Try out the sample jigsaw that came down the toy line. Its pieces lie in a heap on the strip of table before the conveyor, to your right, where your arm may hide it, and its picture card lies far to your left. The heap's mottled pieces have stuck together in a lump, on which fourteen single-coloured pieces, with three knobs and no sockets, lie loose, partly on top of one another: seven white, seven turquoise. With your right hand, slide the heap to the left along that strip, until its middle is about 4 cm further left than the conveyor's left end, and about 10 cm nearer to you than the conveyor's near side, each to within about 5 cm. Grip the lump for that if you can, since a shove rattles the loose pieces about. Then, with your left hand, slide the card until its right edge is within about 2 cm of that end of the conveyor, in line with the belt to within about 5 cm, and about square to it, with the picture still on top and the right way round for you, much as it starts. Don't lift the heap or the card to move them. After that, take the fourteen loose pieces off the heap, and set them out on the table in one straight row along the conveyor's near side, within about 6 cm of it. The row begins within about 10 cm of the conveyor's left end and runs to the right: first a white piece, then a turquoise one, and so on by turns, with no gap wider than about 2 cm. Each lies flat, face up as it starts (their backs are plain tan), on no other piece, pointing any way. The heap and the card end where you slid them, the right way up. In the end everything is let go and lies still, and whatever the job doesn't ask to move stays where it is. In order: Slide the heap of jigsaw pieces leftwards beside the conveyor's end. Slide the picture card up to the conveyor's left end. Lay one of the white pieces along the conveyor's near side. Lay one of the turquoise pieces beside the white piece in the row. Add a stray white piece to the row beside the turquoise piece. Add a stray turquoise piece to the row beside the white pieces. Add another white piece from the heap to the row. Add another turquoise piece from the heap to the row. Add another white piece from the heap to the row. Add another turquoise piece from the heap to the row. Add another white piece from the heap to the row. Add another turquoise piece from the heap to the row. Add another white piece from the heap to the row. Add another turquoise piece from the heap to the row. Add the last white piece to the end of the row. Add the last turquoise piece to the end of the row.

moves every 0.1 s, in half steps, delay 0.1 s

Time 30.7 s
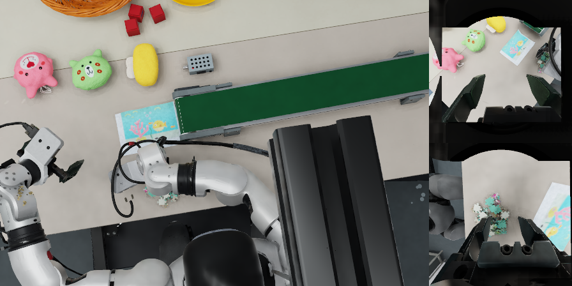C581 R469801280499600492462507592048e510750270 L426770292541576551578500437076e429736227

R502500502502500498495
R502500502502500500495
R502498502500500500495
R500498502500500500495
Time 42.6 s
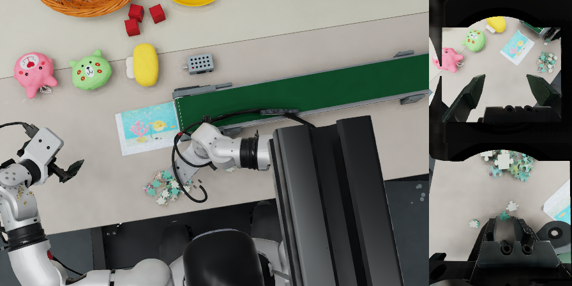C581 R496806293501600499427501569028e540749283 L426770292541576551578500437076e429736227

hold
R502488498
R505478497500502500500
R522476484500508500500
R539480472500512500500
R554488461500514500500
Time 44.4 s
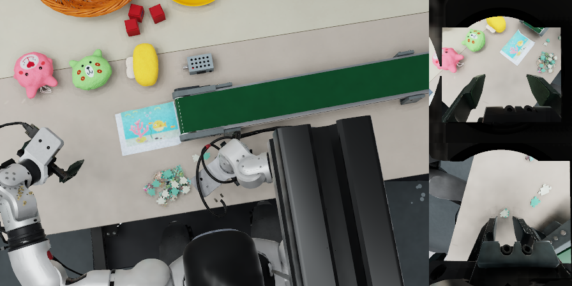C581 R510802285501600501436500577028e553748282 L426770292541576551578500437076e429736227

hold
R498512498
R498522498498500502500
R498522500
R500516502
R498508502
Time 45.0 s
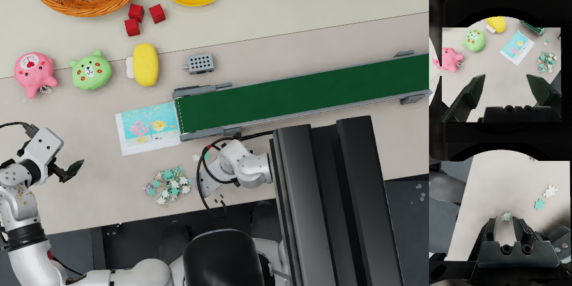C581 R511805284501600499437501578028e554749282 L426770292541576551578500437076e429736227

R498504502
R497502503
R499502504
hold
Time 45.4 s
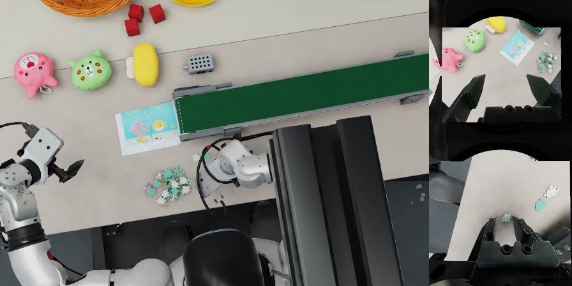C581 R510805284500600499437501578028e553750282 L426770292541576551578500437076e429736227

R498502502502498500495
R500502502500500500495
R500500500500500500494
R500500500500500500494
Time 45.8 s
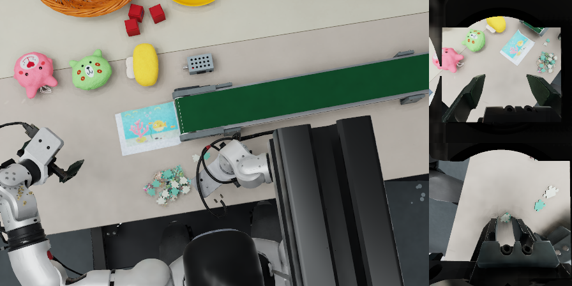C581 R510806285500600499436501577023e553750282 L426770292541576551578500437076e429736227

R500500500500500500494
R500500500500500500494
R500500500500500500494
R500500500500500500494
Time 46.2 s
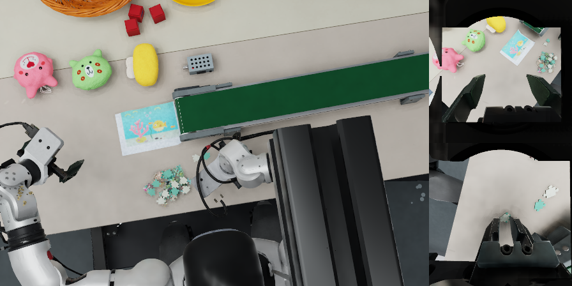C581 R510806285500600499436501577017e553750282 L426770292541576551578500437076e429736227

R500494500500500500495
R500490498500500500507
R500490500
R500492502
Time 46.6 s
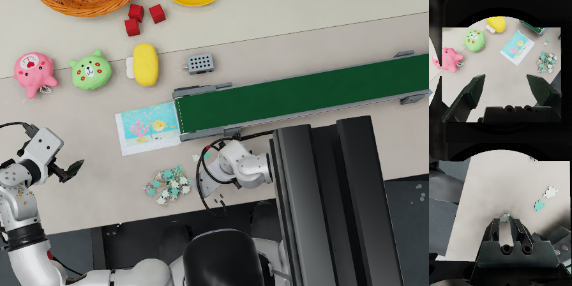C581 R510805284500600500436501577017e553750282 L426770292541576551578500437076e429736227

R500496502
hold
hold
hold
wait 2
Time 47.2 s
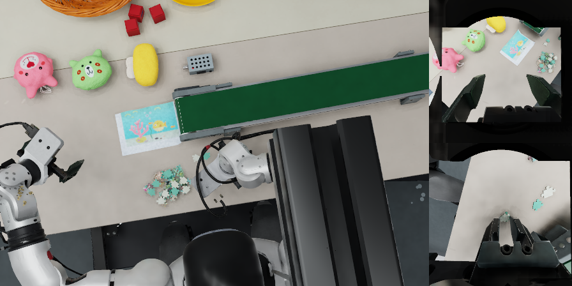C581 R510805285500600500436500577017e553749282 L426770292541576551578500437076e429736227

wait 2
R500488502
R499478504
R488474516
R478478526
R469498538
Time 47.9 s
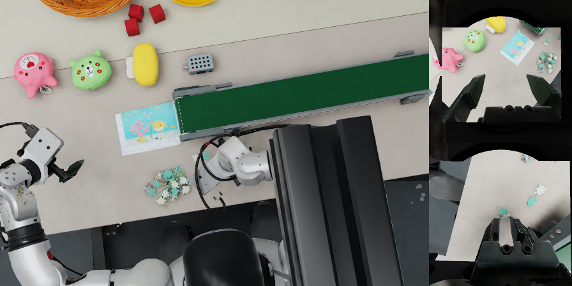C581 R509801287500600500436500577017e552747282 L426770292541576551578500437076e429736227

R466516541
R474528533
R486530526
R494524515
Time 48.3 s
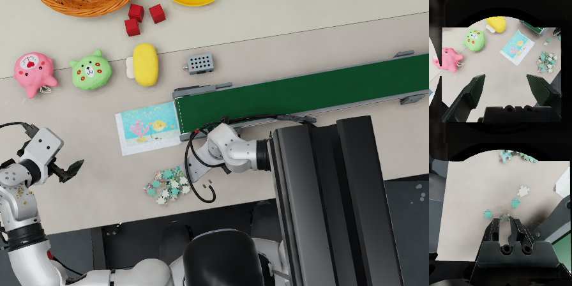C581 R504803292500600499437501577017e548748283 L426770292541576551578500437076e429736227

R496518509
R497510503
R498508502
R500506500
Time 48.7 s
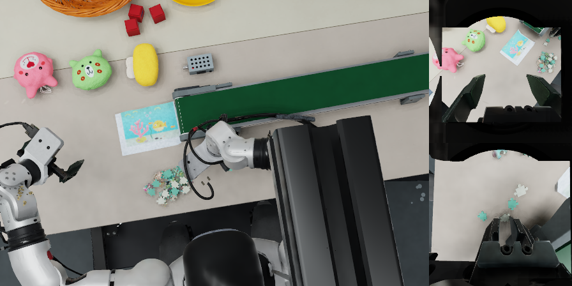C581 R503805294500600499437501578017e546749283 L426770292541576551578500437076e429736227

R500504502
R500502502500498500514
R500502502500498500511
R500502500500500500506
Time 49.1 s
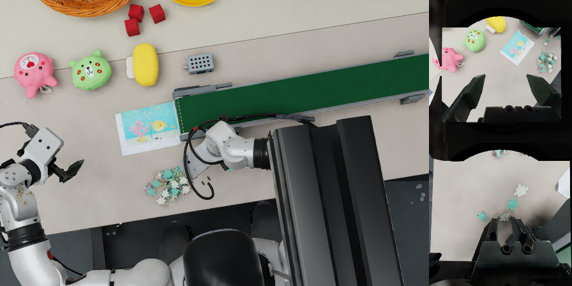C581 R503806294500600499437501577025e546749283 L426770292541576551578500437076e429736227

hold
hold
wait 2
R500490498
R501478496
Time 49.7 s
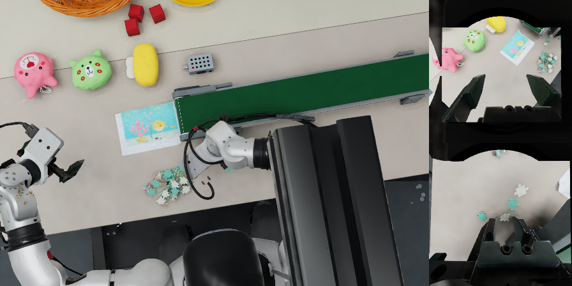C581 R503806294500600499437501577029e547749283 L426770292541576551578500437076e429736227

R512476484500498500500
R520482474
R527490461
R529496453498498500500
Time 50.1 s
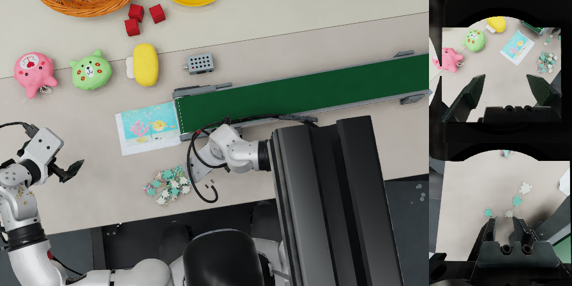C581 R506803291501600500436501577029e549748283 L426770292541576551578500437076e429736227

R525498463
R516498473
R509500486
R506500493
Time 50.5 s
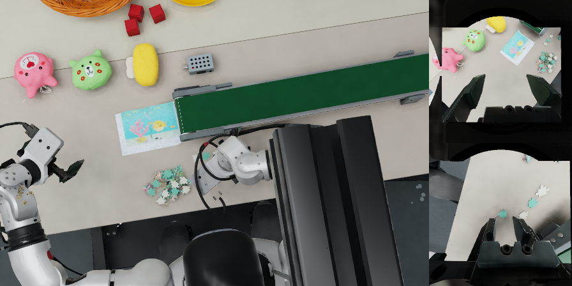C581 R509802286501600500435501576029e553748282 L426770292541576551578500437076e429736227

R505500497
R505502497
R505502497
R504502499
R502500498
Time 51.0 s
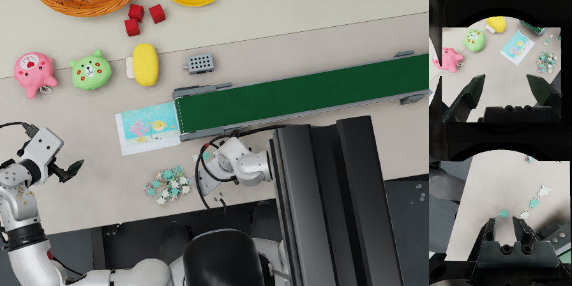C581 R510803285501600500435501576029e553748282 L426770292541576551578500437076e429736227

hold
hold
R500512498
R500522498
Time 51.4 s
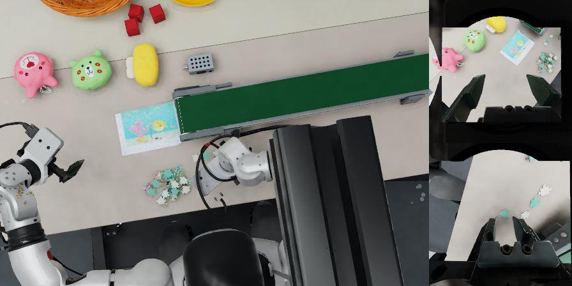C581 R510803285501600499436501577029e553748282 L426770292541576551578500437076e429736227

R498522500
R497516503
R497508505
R497504503
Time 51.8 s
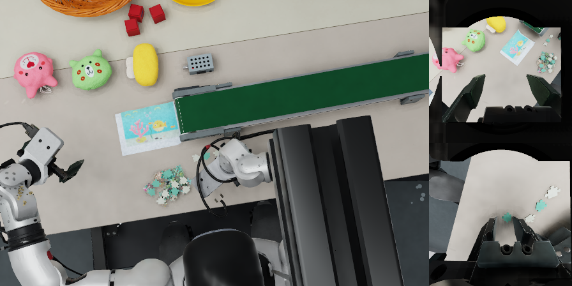C581 R511806285501600498436502577029e553750282 L426770292541576551578500437076e429736227

R497500503
hold
R497500503
hold
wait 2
